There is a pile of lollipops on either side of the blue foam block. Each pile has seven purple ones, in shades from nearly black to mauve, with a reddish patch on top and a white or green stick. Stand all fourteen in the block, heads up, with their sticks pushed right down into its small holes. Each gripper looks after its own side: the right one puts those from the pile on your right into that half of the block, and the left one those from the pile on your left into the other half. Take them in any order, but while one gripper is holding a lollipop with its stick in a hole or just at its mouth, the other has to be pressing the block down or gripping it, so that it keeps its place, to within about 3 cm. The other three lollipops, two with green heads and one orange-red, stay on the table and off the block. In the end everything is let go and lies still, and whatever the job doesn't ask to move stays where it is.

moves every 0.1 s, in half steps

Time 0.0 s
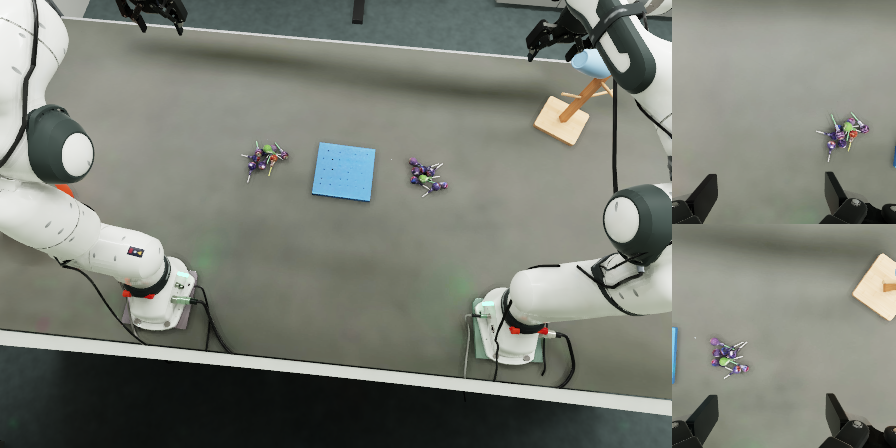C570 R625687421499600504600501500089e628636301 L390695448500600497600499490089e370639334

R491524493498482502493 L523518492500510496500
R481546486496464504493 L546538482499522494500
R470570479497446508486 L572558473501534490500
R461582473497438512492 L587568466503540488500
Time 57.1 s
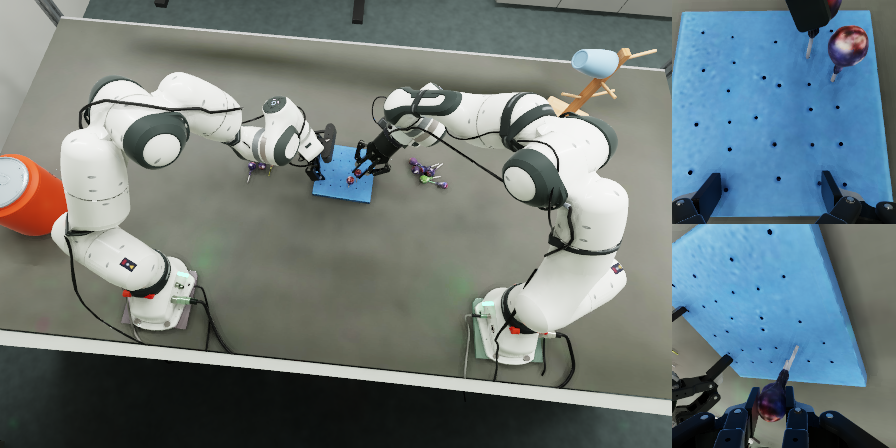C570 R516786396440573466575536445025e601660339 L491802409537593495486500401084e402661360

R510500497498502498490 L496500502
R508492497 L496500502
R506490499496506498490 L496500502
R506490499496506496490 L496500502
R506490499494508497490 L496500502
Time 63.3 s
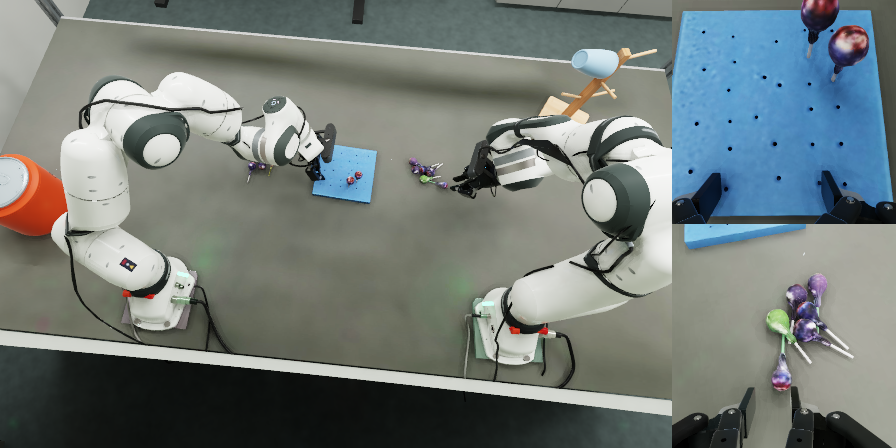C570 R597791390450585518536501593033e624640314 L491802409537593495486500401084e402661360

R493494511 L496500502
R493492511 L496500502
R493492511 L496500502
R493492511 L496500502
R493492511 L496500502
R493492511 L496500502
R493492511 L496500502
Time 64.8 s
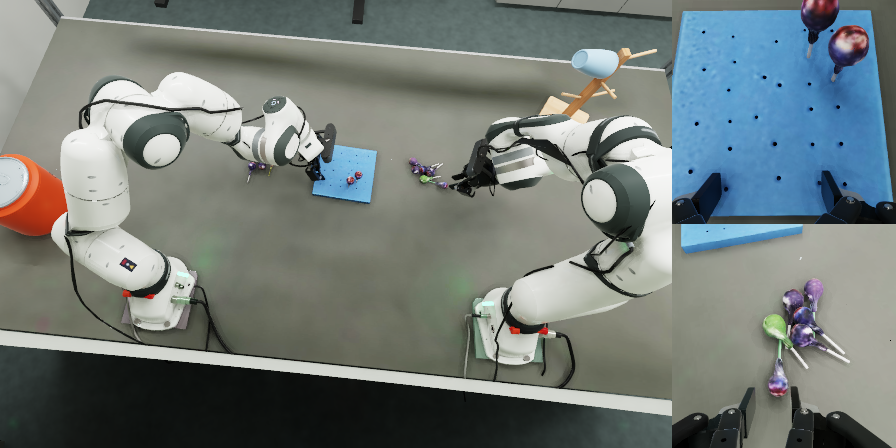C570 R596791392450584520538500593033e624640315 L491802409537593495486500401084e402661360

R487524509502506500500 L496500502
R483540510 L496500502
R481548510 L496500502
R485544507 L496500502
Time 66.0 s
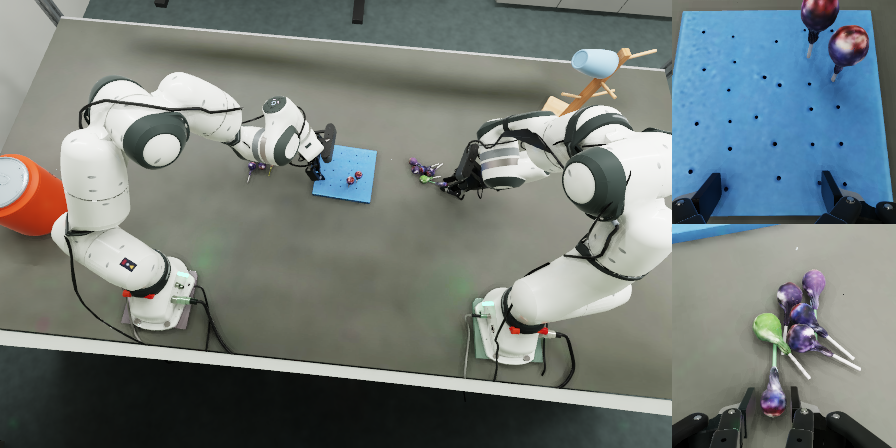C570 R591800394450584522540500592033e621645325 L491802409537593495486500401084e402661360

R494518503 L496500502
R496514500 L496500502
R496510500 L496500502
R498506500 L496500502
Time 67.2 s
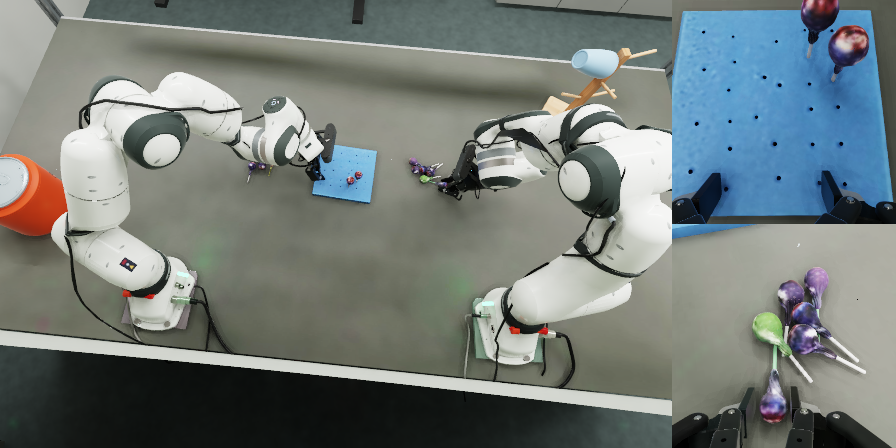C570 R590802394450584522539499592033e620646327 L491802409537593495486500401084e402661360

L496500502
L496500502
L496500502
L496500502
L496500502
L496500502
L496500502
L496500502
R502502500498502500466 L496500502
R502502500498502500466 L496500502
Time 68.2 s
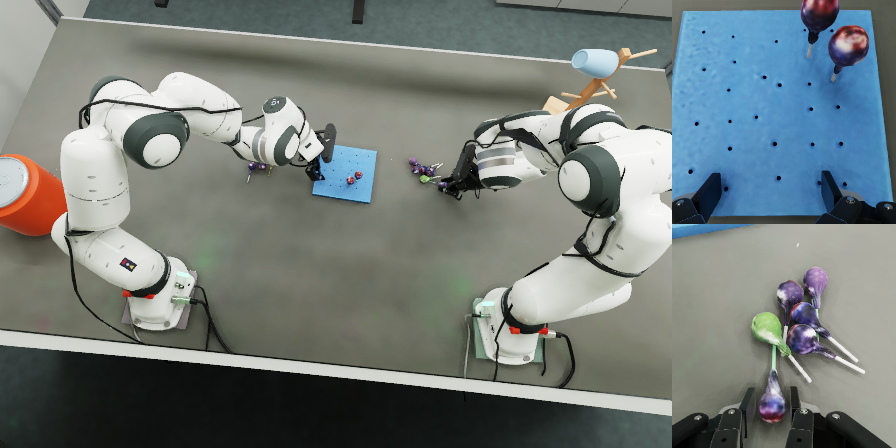C570 R591802395451584522540499592028e620646327 L491802409537593495486500401084e402661360

R502502498498502500467 L496500502
R502502498498500500477 L496500502
R500502496498500500477 L496500502
R500502496498500500477 L496500502
R500502496 L496500502
R500502496 L496500502
R500502496 L496500502
R500502496 L496500502
R500502496 L496500502
R500502496 L496500502
R500502496 L496500502
R500502498 L496500502
R500502496 L496500502
R500502496 L496500502
R500502496 L496500502
R500502498 L496500502
R515498491 L496500502
R531494483 L496500502
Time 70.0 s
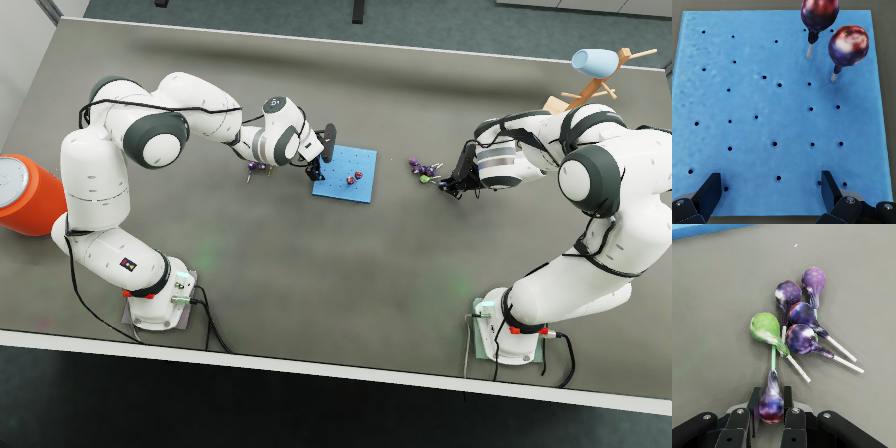C570 R591802395450584522540500592022e620646327 L491802409537593495486500401084e402661360

R548488475 L496500502
R561482468 L496500502
R565460462 L496500502
R559438460 L496500502
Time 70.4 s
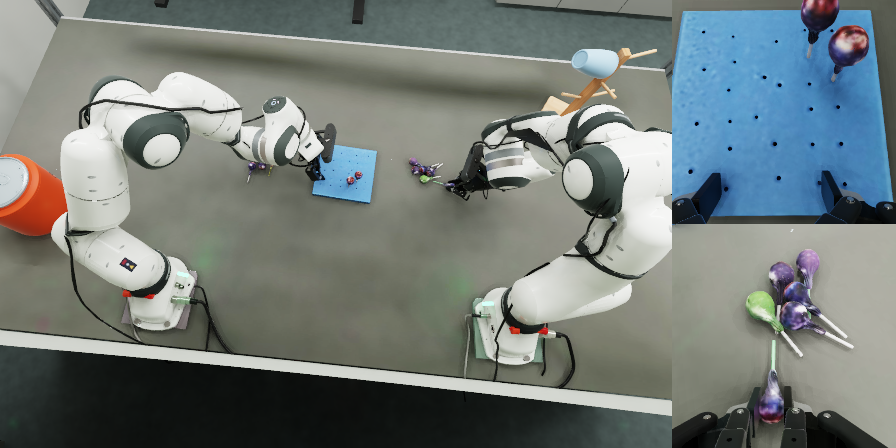C570 R598802393452585520540500592022e622645325 L491802409537593495486500401084e402661360

R517414464489524513490 L496500502
R472394475478546522490 L496500502
R436394480469564529490 L496500502
R418402482463572532490 L496500502
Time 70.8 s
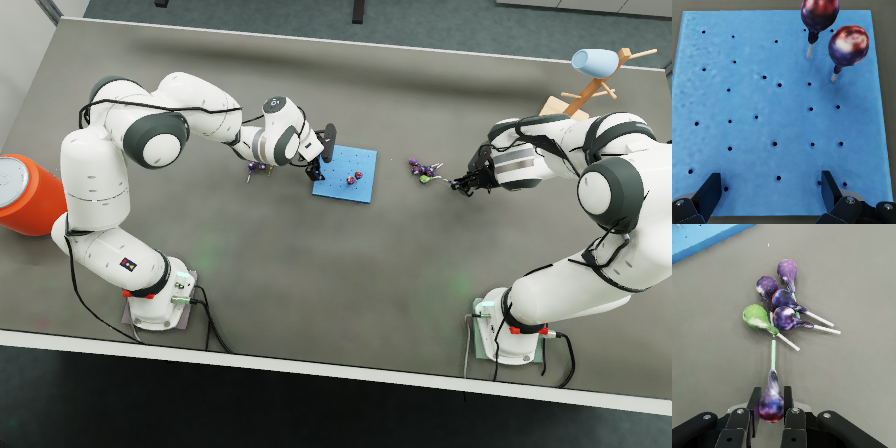C570 R597793391450584521560516578022e624641317 L491802409537593495486500401084e402661360

R408418478459574534490 L496500502
R408432478455574534490 L496500502
R410438482455576534490 L496500502
R412440486453578535490 L496500502
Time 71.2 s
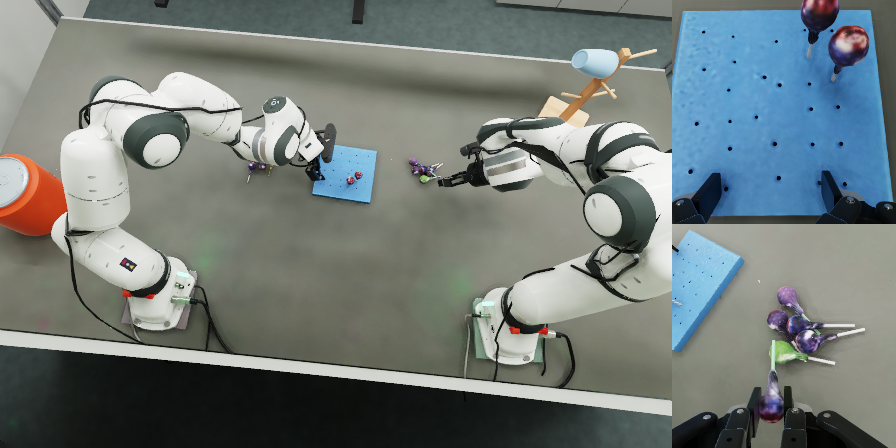C570 R584786390446582520580542542022e622639310 L491802409537593495486500401084e402661360

R413438488453578537490 L496500502
R411436492453578537490 L496500502
R411438496453578537490 L496500502
R409440498451578537490 L496500502
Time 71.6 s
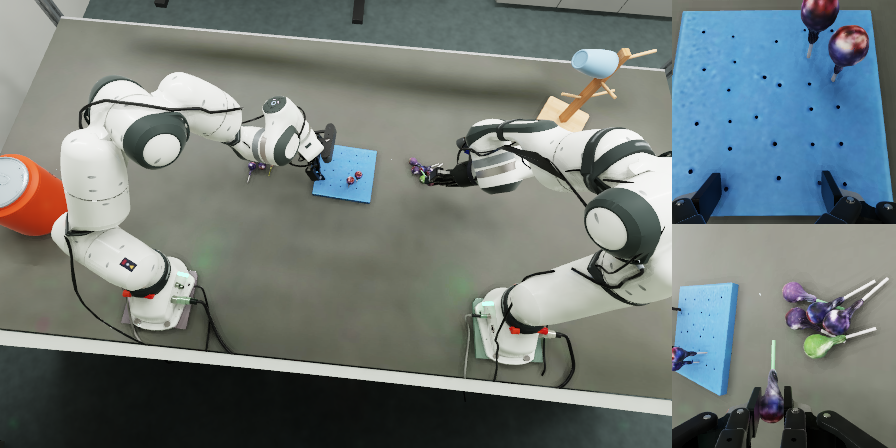C570 R572781388442579521580560494022e621638307 L491802409537593495486500401084e402661360

R410444500449576537490 L496500502
R410450502449576537490 L496500502
R410456504449574535490 L496500502
R410462504447574535490 L496500502
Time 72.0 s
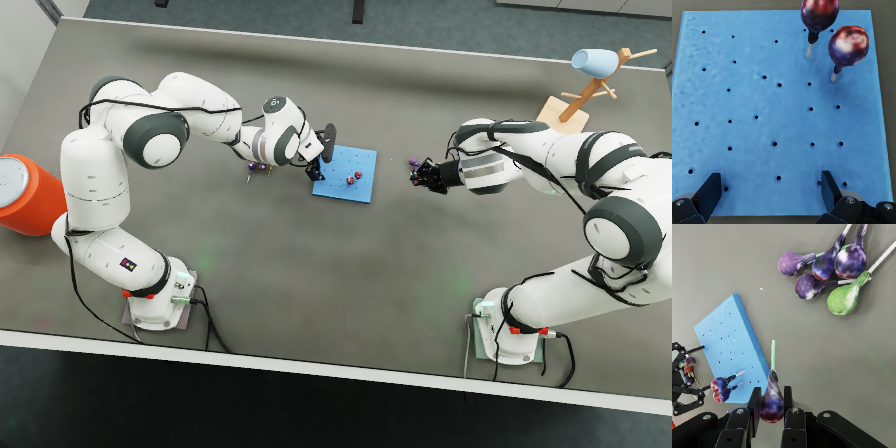C570 R559777387437575522557563448022e619638306 L491802409537593495486500401084e402661360

R412470506445574535490 L496500502
R412478506443572533490 L496500502
R412486508441572534490 L496500502
R411490510441570534490 L496500502
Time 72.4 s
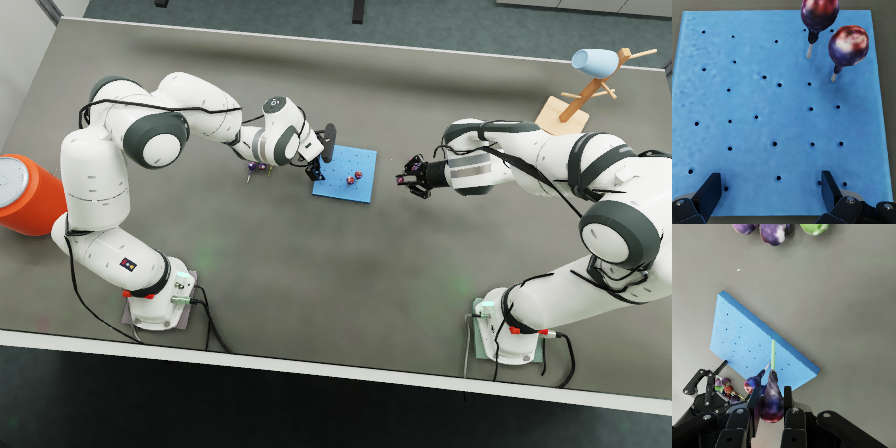C570 R547775386433570523521548415022e616638306 L491802409537593495486500401084e402661360

R411492510439570534490 L496500502
R409492513439570534490 L496500502
R407498513439568532490 L496500502
R403502515439566532490 L496500502
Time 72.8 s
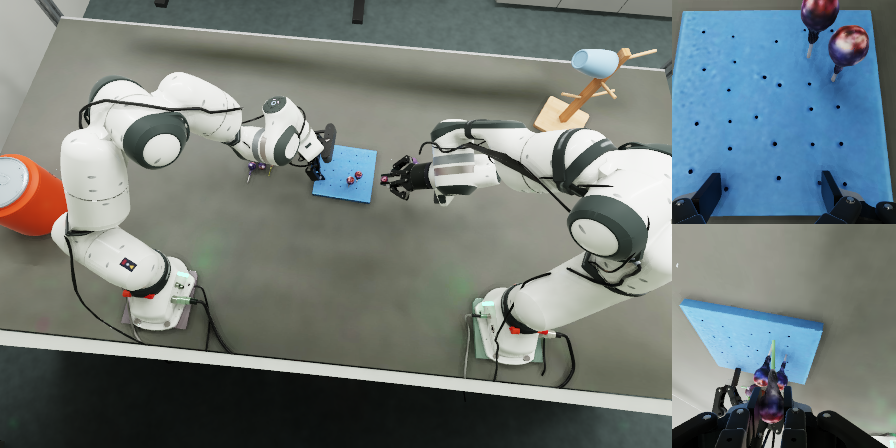C570 R534775386430567525483518403022e613641311 L491802409537593495486500401084e402661360

R413516518456548524490 L496500502
R428530523471530517490 L496500502
R450532523487516507490 L496500502
R466530523494510505490 L496500502
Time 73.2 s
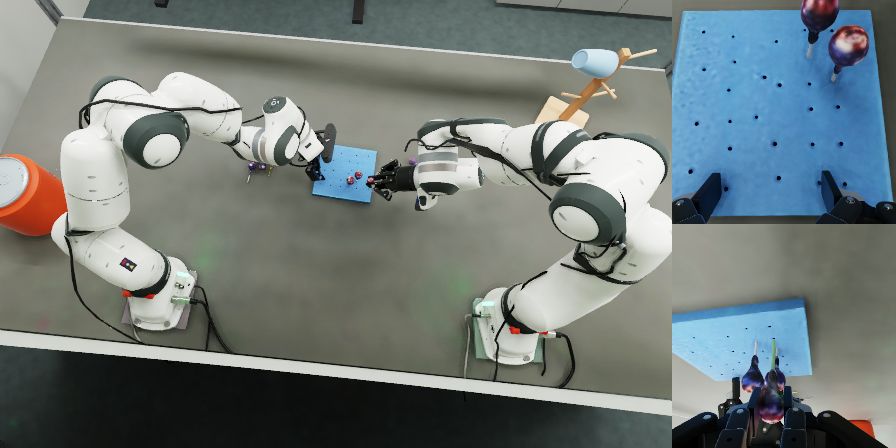C570 R525780387428565524467499405022e608644318 L491802409537593495486500401084e402661360

R478514520500506502490 L496500502
R483498516 L496500502
R487486513506502501490 L496500502
R491478513506502501490 L496500502
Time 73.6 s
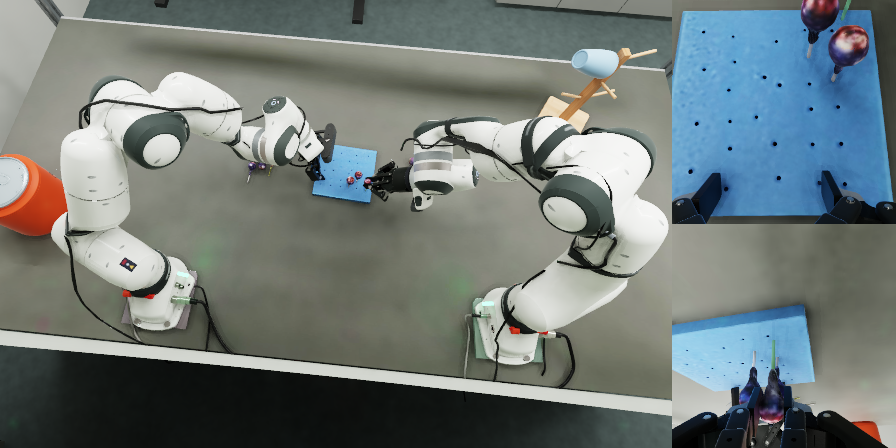C570 R523784387428565524466497406022e606646322 L491802409537593495486500401084e402661360

R493478511506502501490 L496500502
R493478511506502501490 L496500502
R493478509506502501490 L496500502
R493478509506502501490 L496500502
R493478509506502501490 L496500502
R493478509506502501490 L496500502
R493478509506502501490 L496500502
R495480509506502499490 L496500502
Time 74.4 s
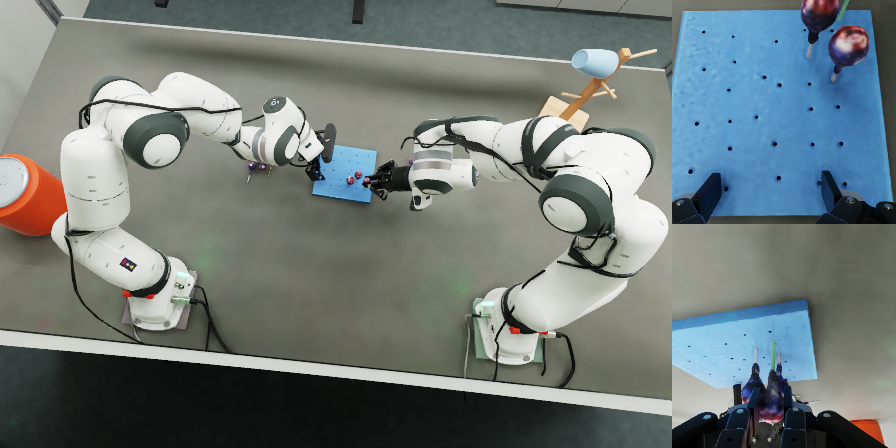C570 R523783388428565525465498406022e606646322 L491802409537593495486500401084e402661360

R496484504 L496500502
R500486502 L496500502
R502488500 L496500502
R504490500 L496500502
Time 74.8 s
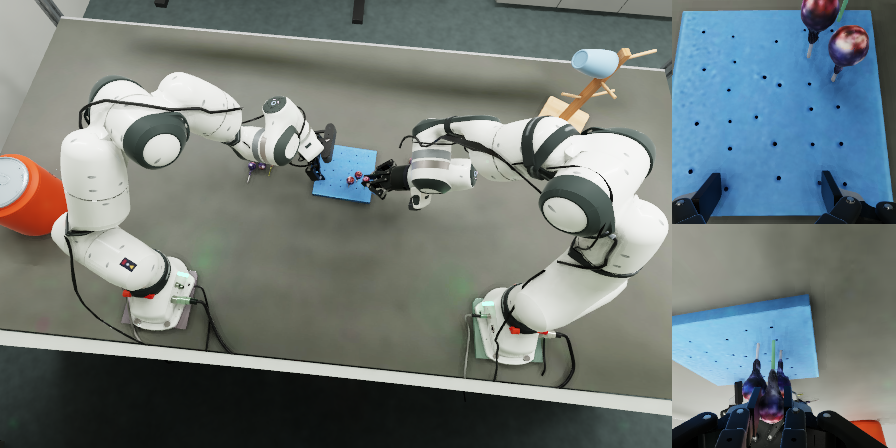C570 R522782389429565526465499406022e606646322 L491802409537593495486500401084e402661360

R504490500 L496500502
R504490500 L496500502
R504490500 L496500502
R504490500 L496500502
R504490500 L496500502
R504492500 L496500502
R504494498 L496500502
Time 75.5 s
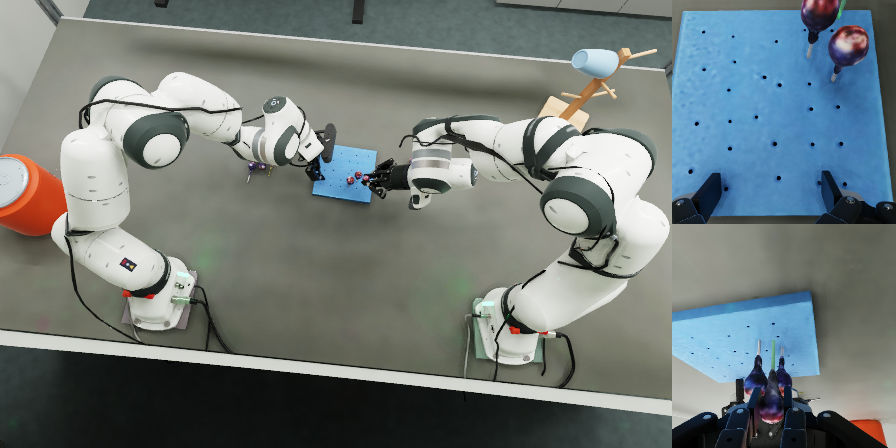C570 R522781389429565527465500406022e606646321 L491802409537593495486500401084e402661360

R504498498 L496500502
R504500496 L496500502
R506502495 L496500502
R506502495 L496500502
R508508497 L496500502
R508514497 L496500502
R508516497 L496500502
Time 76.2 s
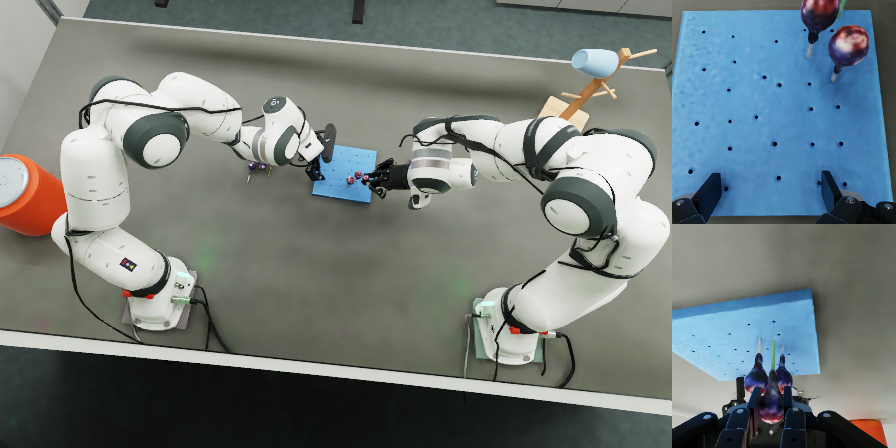C570 R522781389429565527465500406022e606646321 L491802409537593495486500401084e402661360

R508518497 L496500502
R506518497 L496500502
R506520497 L496500502
R506522497 L496500502
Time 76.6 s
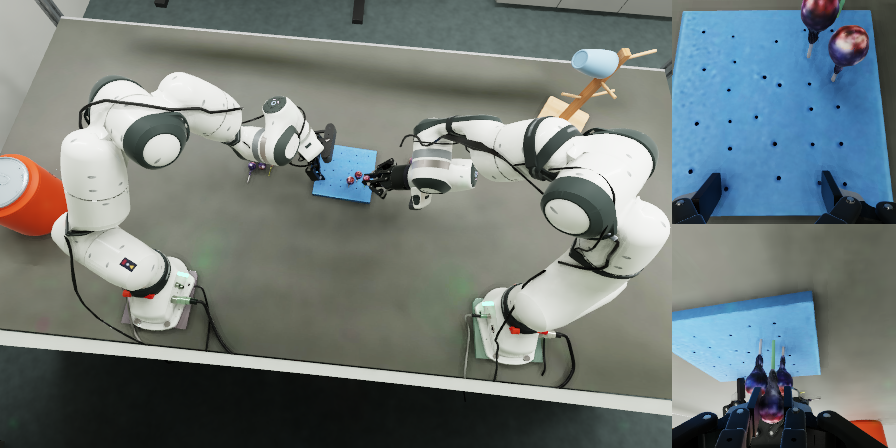C570 R522781389429565527465501406022e606646321 L491802409537593495486500401084e402661360

R504524498 L496500502
R504524498 L496500502
R504526500 L496500502
R502526500 L496500502
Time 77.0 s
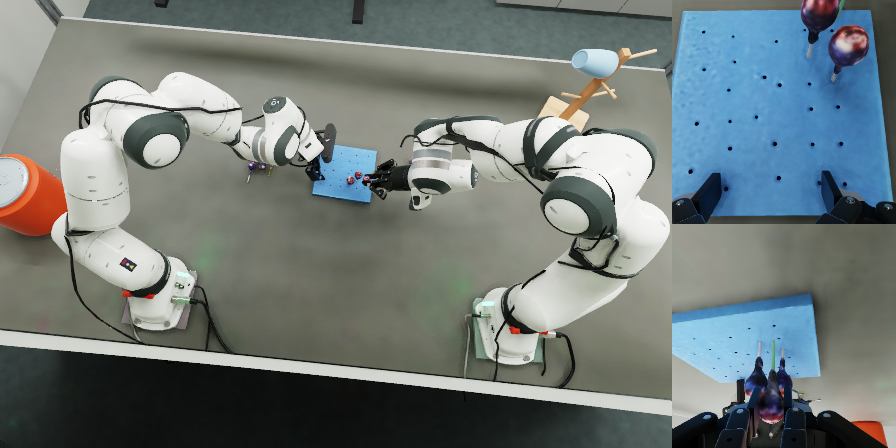C570 R523781389429565528465501406022e606646321 L491802409537593495486500401084e402661360

R502528500 L496500502
R502528500 L496500502
R502528502 L496500502
R500526502 L496500502
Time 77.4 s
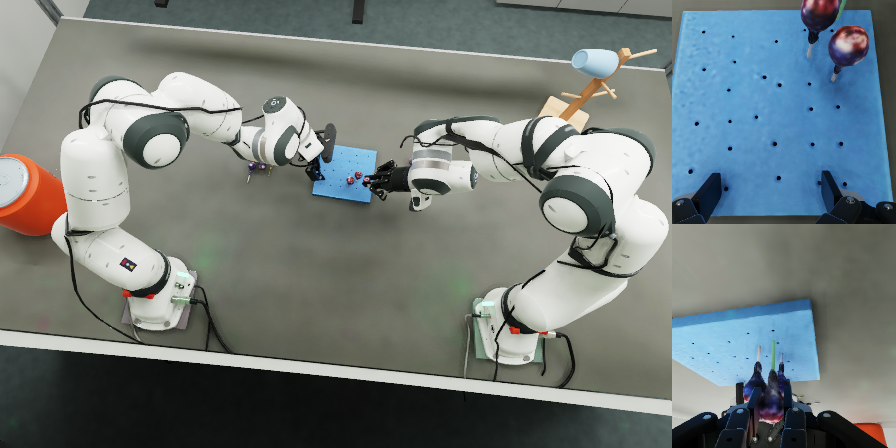C570 R523783389429565527465501406022e606646322 L491802409537593495486500401084e402661360

R500526504 L496500502
R500526504 L496500502
R498528504 L496500502
R499526506 L496500502
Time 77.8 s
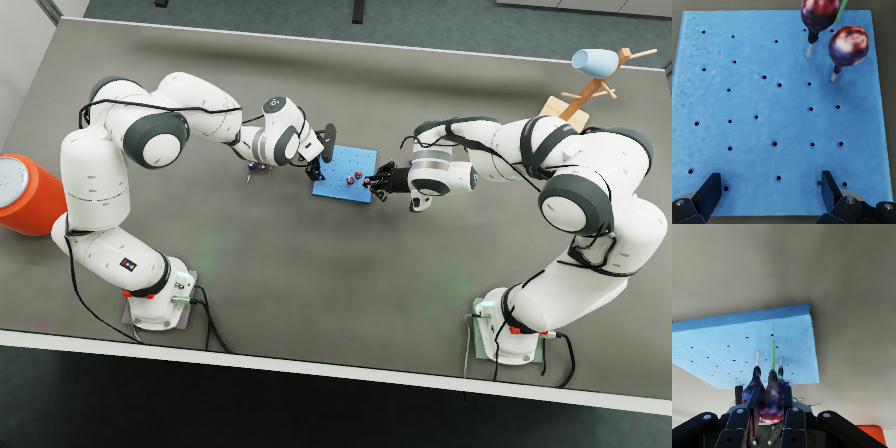C570 R523784388430566527465501406022e606647323 L491802409537593495486500401084e402661360

R499522506 L496500502
R497520506 L496500502
R497518508 L496500502
R497518508 L496500502
R497518508 L496500502
R497518508 L496500502
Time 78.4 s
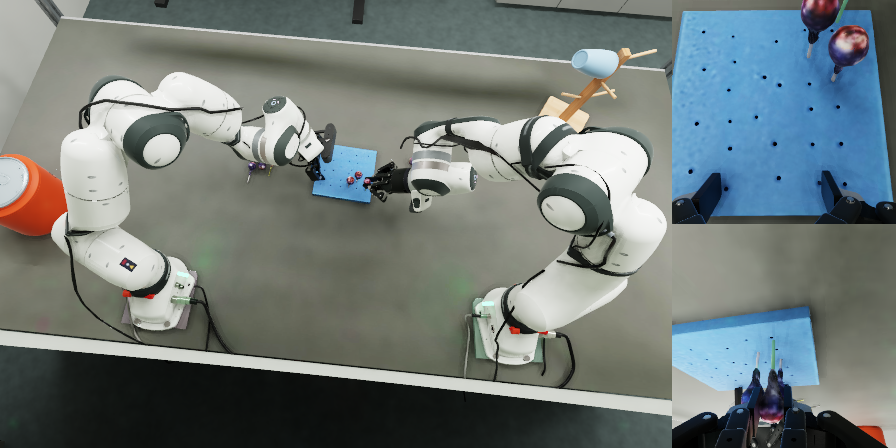C570 R523784388430566527465501406022e606647323 L491802409537593495486500401084e402661360

R497518508 L496500502
R499518508 L496500502
R499514506 L496500502
R497508506 L496500502
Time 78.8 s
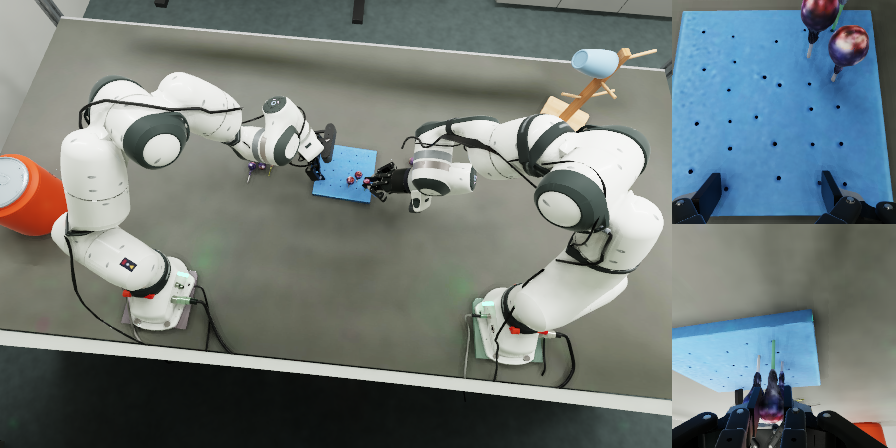C570 R523786389428564527465500406022e606648325 L491802409537593495486500401084e402661360

R498506502 L496500502
R500506500 L496500502
R500506498 L496500502
R502506498 L496500502
R502506498498500500490 L496500502
R502506498496502500490 L496500502
R502506498494504501490 L496500502
R502506496492506501490 L496500502
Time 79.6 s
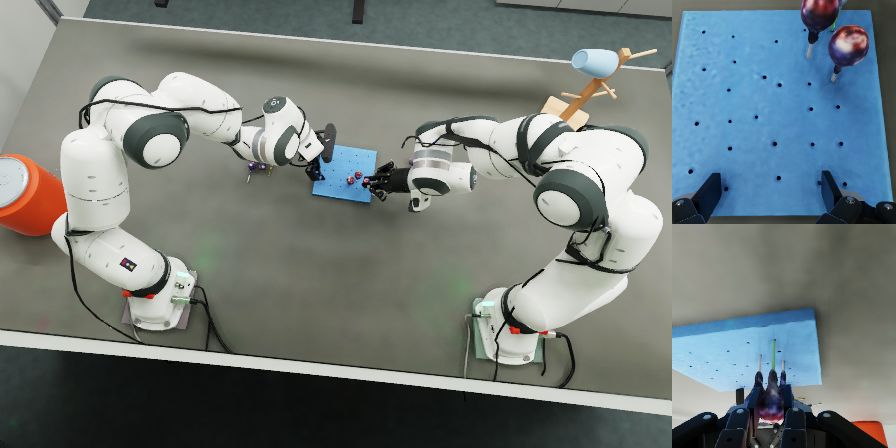C570 R523786389428564527464499407022e605648325 L491802409537593495486500401084e402661360

R502506496490508501490 L496500502
R502506496490508501490 L496500502
R502506496490506501490 L496500502
R499506494492504501490 L496500502
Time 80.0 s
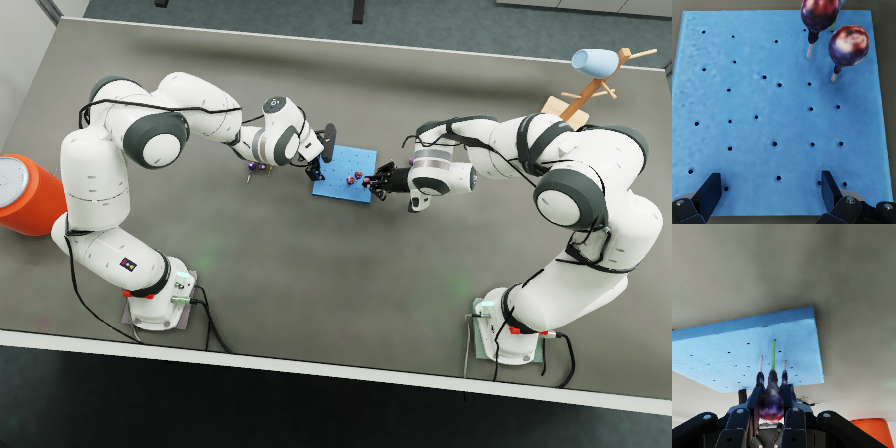C570 R523786390428564527462497407022e606648325 L491802409537593495486500401084e402661360

R499506494494504501490 L496500502
R499506494494502501490 L496500502
R499506492494502501490 L496500502
R499506492494502501490 L496500502
R499506492494502501490 L496500502
R499506492 L496500502
R501506492492504501490 L496500502
R501506490490506501490 L496500502
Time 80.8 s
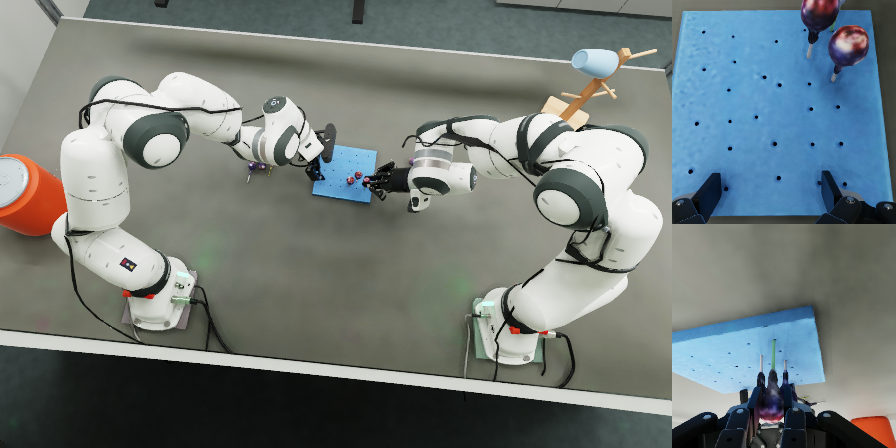C570 R523786390428563528461496408022e606648325 L491802409537593495486500401085e402661360

R501506490490506501490 L496500502
R501504490488506501490 L496500502
R501502488488506501490 L496500502
R501500488488506501490 L496500502
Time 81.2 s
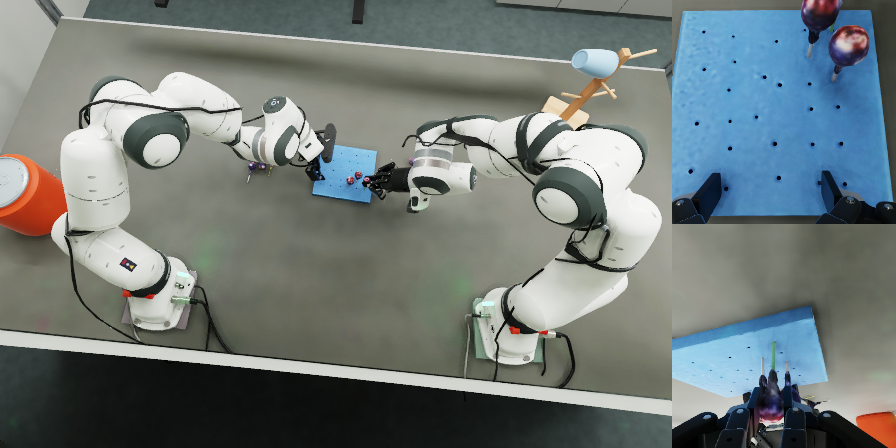C570 R523787390428563528458492410022e606649326 L491802409537593495486500401084e402661360

R501500486496500498490 L496500502
R501500486504492496490 L496500502
R501500484509488493490 L496500502
R501500486515482491490 L496500502
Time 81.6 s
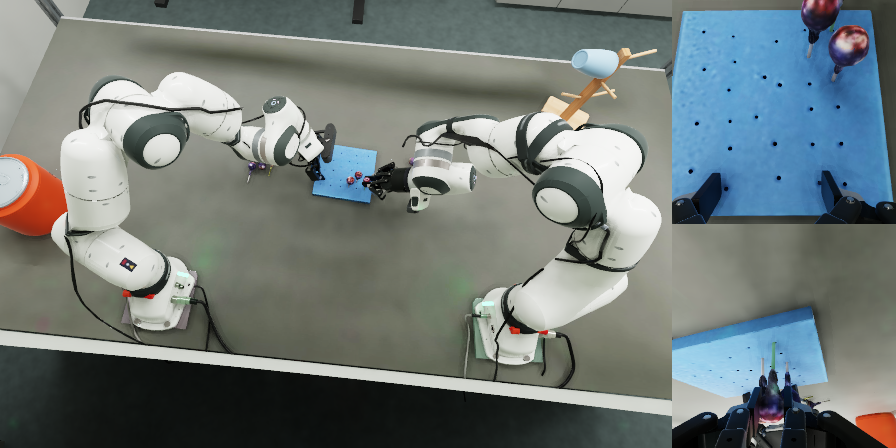C570 R523787390428563527459493409022e606649326 L491802409537593495486500401084e402661360

R503498486507490493490 L496500502
R503498488498500498490 L496500502
R505498487488508501490 L496500502
R505496487484512503490 L496500502
